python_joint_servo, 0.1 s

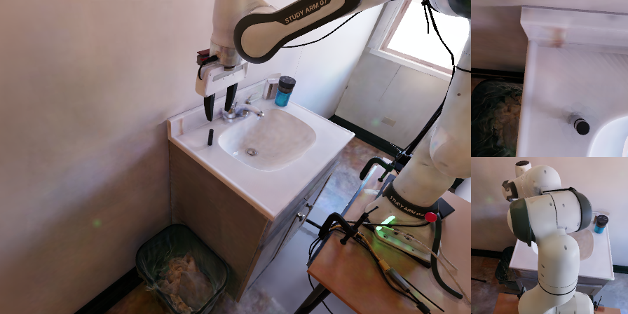R joints 4 15 18 -110 -8 126 67, 574 220 153, 0 1 -100, 9 -100 -1, 79. Camera 126 742 575, 42 -62 -66, -74 -65 14
arm.servo_j([0.078, 0.269, 0.311, -1.919, -0.139, 2.203, 1.171])
arm.gripper.move(0.079)

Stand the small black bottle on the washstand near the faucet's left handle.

finish()
